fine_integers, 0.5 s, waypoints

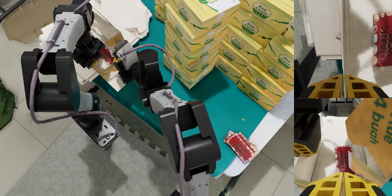R 200 295 115, 1 94 -34, 100 0 5, 0. L 133 357 96, 2 0 -100, 100 0 2, 1. Camera -65 -103 879, 28 28 -92, 70 -71 0
19966,29527,11463,-14420,-14940,-10660,0,13345,35748,9556,22049,22109,243,140

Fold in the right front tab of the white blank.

19752,29572,8898,-14767,-15052,-10174,0,13483,35784,9628,22003,22084,281,0
